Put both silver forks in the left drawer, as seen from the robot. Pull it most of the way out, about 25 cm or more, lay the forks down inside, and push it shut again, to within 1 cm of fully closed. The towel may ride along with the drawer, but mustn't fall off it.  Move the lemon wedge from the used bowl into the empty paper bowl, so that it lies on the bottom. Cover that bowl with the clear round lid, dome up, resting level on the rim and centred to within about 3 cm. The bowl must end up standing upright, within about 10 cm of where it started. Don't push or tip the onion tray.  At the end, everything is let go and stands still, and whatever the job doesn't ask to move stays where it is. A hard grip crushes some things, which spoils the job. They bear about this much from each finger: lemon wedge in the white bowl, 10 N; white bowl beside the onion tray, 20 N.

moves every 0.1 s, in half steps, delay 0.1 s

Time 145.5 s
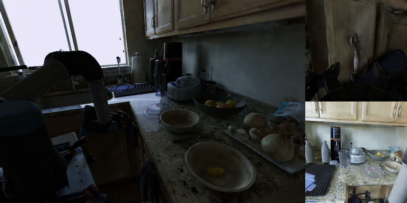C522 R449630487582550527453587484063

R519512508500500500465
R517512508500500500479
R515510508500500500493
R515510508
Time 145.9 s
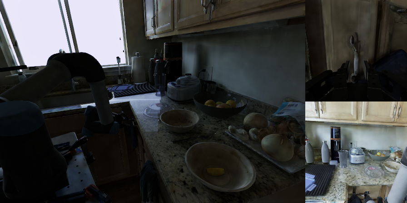C522 R453632488582550527453587484028

R513508505
R511508505
R509508504
R509508504
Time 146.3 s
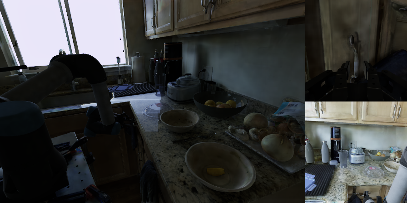C522 R454633489582550527453587484028

R509506504
R507506504
R507506504
R508506502
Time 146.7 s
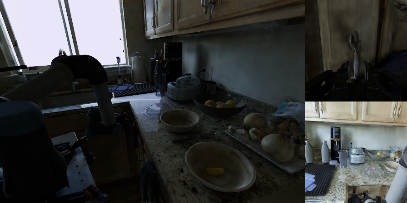C522 R456634490582550527453587484028

R506504501
R506504501
R505504503
R505504503
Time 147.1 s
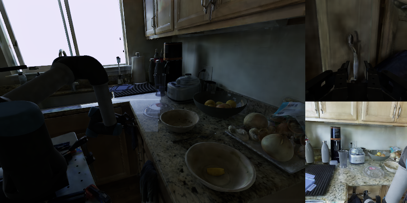C522 R457635491582550527453587484028

R504504501
R504504501
R506504501
R505504503
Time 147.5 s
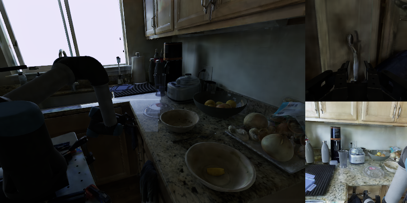C522 R457635491582550527453587484028

R506504501
R506504501
R506504501
R504504501
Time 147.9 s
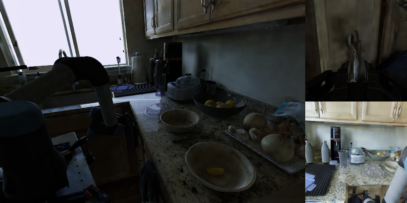C522 R458636491582550527453587484028

hold
hold
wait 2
R500500500500500500489
R500500500500500500489
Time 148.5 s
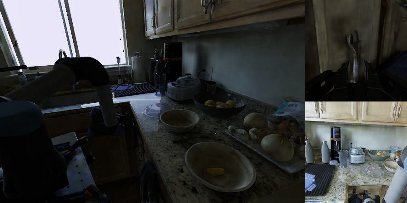C522 R459636491582550527453587484027

R500500500500500500490
hold
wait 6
R488500497
R477500493
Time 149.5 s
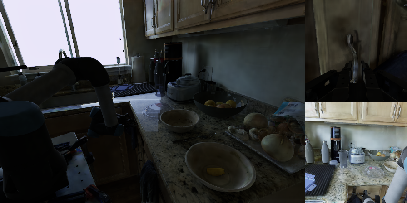C522 R458636491582550527453587484017

R467500490
R467500490
R465500490
R465500490
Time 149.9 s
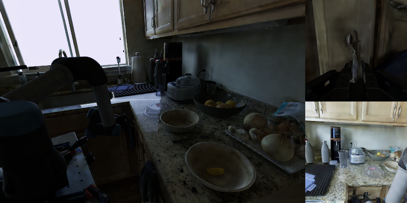C522 R453636489582550527453587484017

R465500490
R465500490
R465500490
R464500488
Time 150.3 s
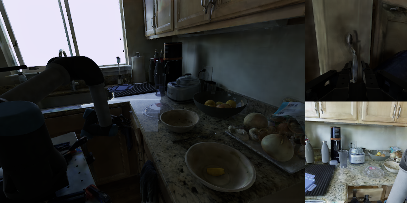C522 R447636488582550527453587484017

R466500488
R465500490
R465500490
R463500489
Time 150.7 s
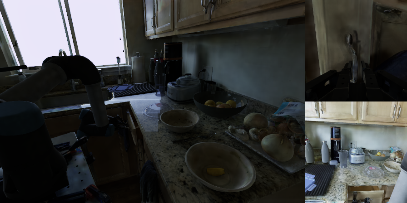C522 R442636486582550527453587484017

R463500489
R465500490
R465500490
R465500490
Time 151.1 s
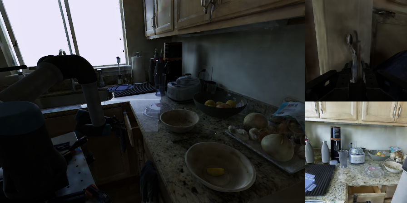C522 R436636484582550527453587484017

R463500489
R463500489
R463500489
R466500488
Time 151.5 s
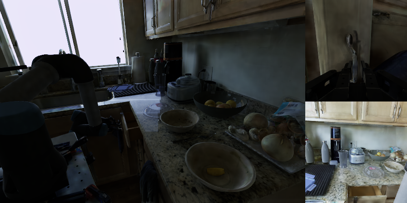C522 R430636482583550527453587484017

R466500488
R465500490
R465500490
R465500490
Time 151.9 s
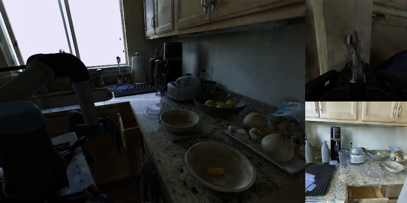C522 R425636480583550527453587484017

R463500489
R463500489
R464500488
R464500488
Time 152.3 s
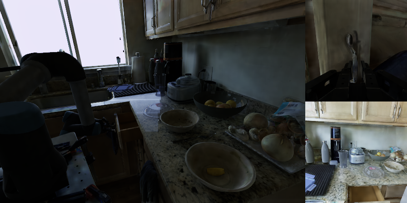C522 R419636478583550527453587484017

R465500490
R465500490
R465500490
R464500488
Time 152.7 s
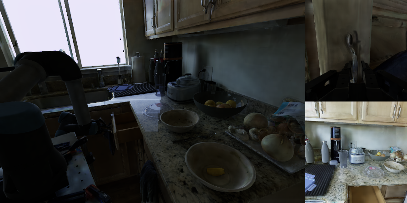C522 R413636477583550527453587484017

R464500488
R463500489
R465502490
R466502488
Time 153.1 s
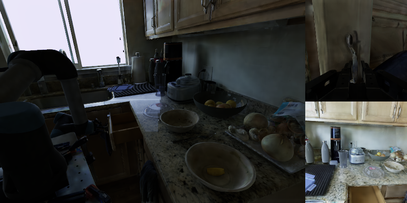C522 R407636475583550527453587484017

R466500488
R466500488
R475502492
R477502493
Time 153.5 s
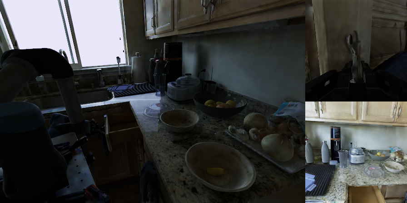C522 R402636473582550527453587484017

R477502493
R474500490
R475502492
R477502493
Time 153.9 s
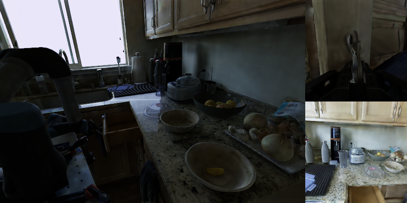C522 R399636472583550527453587484017

R479502493
R500500500
R500500500500500500500
R521498507
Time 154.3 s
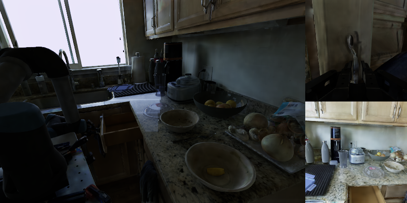C522 R399636471583549527453587484017

R511500505
R506500501
hold
hold
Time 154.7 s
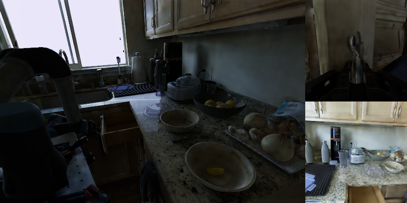C522 R400636472583549527453587484017

hold
hold
hold
R500500500500500500511
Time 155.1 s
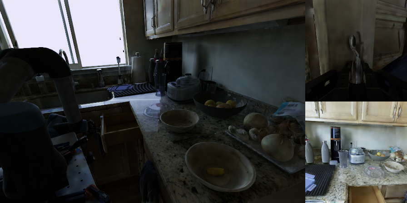C522 R400636472583549527453587484017

R500500500500500500511
R500500500500500500510
hold
hold
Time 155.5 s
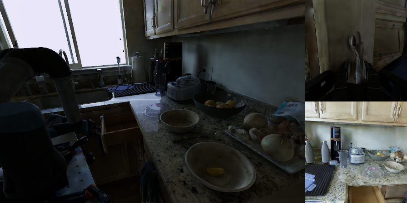C522 R400636472583549527453587484028

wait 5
R477476493
R454452485
R460422489
R482412496
R498404501
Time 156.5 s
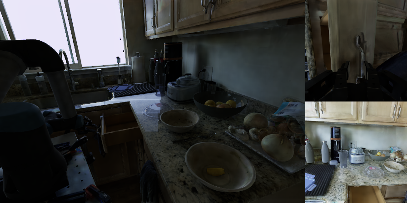C522 R394625470583549526453587484028

R498402501
R499436504
R500470502
hold
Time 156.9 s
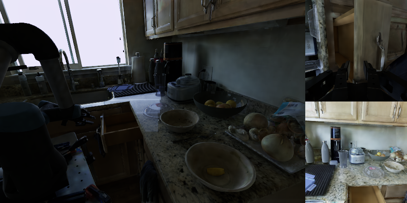C522 R394613470583549527453587484028

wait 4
R509496504
R532492512497502503500
R567484522494506509500
R602476528491508514500
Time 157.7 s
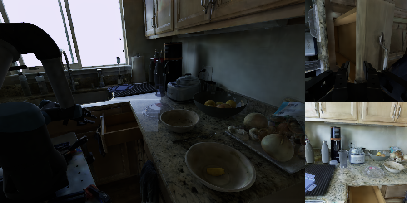C522 R399612472582552525451586483028

R632468531492508517500
R657460530492506519500
R678450529494506519500
R694440522496502518500
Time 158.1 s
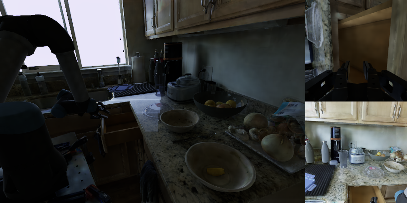C522 R426605477577562518441579481028

R703432510501500515500
R702426497502496511500
R697422484503496505500
R682422474504494501500
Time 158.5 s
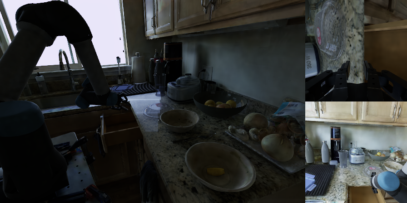C522 R463592478572567519436574480028

R664426466505494497500
R635434466503494495500
R601448470501494494500
R562468480
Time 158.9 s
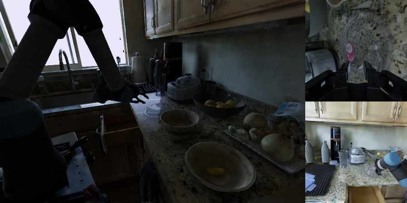C522 R489580472573565523439576480028

R527486490
R507496496
hold
hold
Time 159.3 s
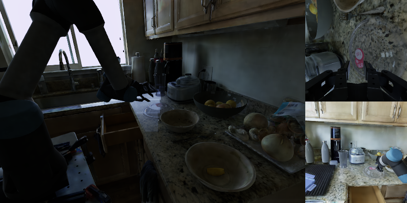C522 R493578471573564524439576479028

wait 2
R519518506
R551552518
R563568521
R540546511
R512518503
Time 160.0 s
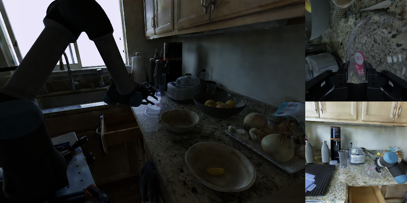C522 R501586473573564524439577479028

R502504500
R502504500
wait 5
R500510500500500500472
R500518500500500500472
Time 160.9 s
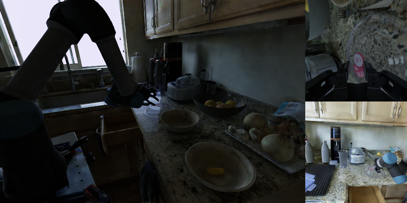C522 R501587473573564524439577479026

R502522500500500500475
R502518500500500500489
R502510500
hold
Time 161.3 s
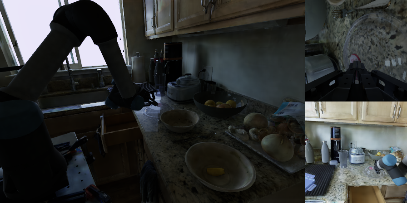C522 R501590473573564524439577479001

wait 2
R489502502
R477502501
R467502501
R465502500
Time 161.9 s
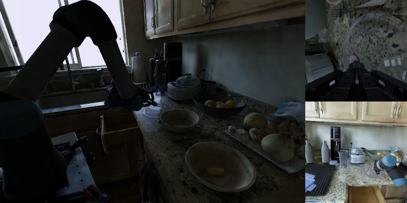C522 R499590474573564524439577480001

R463500500
R463500500
R461502499
R463502500
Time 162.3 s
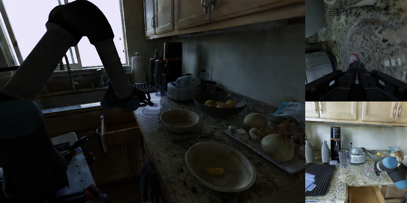C522 R493590474573564524439577480001

R476502498
R478502499
R478502499
R472502498
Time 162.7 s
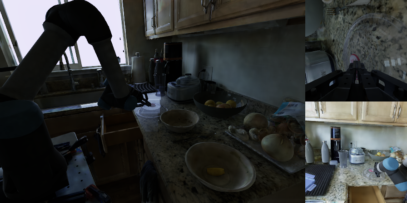C522 R489590474573564524439577480001

R474502498
R476502498
R478502499
R480502499
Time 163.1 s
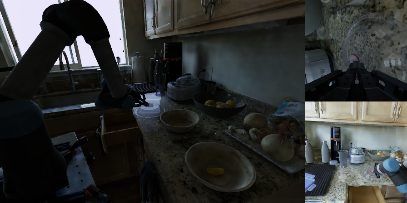C522 R486590474573564524439577480001

R480502499
R482502498
R482502498
R484502498
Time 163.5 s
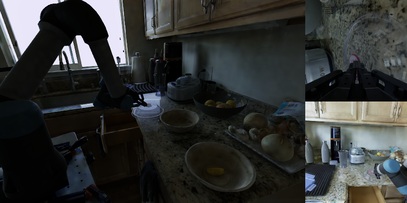C522 R483590474573564524439577480001

R484502498
R486502499
R488502499
R488502497
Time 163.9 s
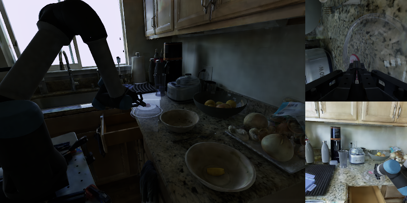C522 R482590474573564524439577480001

R488502497
R488502497
R488502499
R488502499
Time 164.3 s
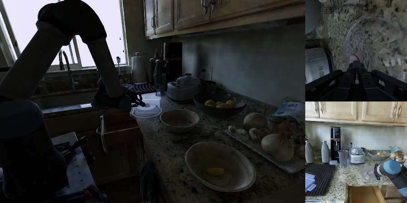C522 R481590474573564524439577480001

R488502499
R490502498
R488502497
R488502497
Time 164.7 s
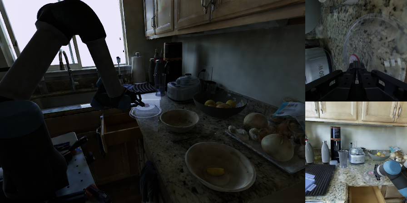C522 R480590474573564524439577480001

R488502499
R490502500
R492502498
R492502498
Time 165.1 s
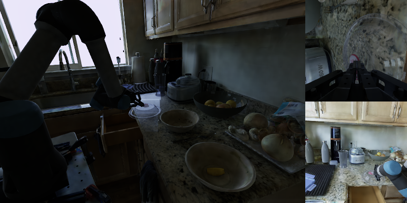C522 R479590474573564524439577480001

R494502499
R494502499
R500500500
hold
R500498500
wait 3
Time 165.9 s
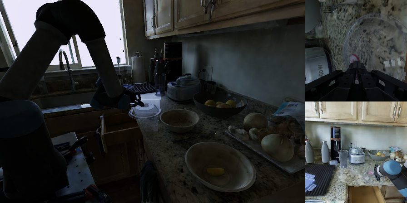C522 R479590474573564524439576479001

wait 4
R504472493499498498499
R510446484497496497499
R526434467491492494499
R537442457485488492499
R528466467489490493499
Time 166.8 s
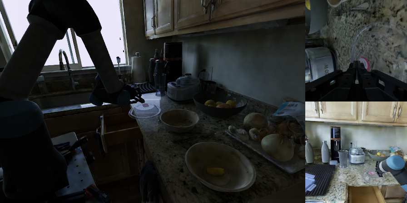C522 R483581469573564524442577472001

R511484486497496497499
hold
hold
hold
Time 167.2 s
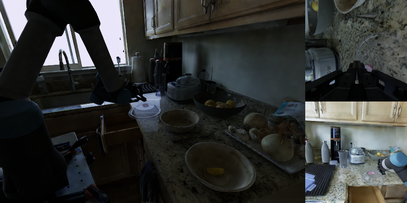C522 R484579467574563524444577470001

R502500500498498500499
R504502499495496497499
R509506496491492496499
R514510491487488493499
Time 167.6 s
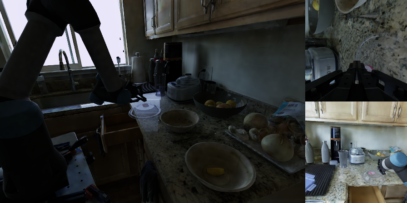C522 R484579467574563524446577467001

R517512488481484492499
R520516484476482488499
R522520483472480487499
R525524479470476487499
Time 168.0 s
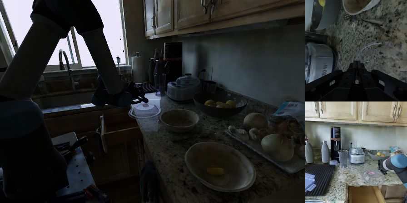C522 R488581465575561524455575451001

R526524475466474486499
R527524471465472484499
R528524469461472483499
R528526469459472482499
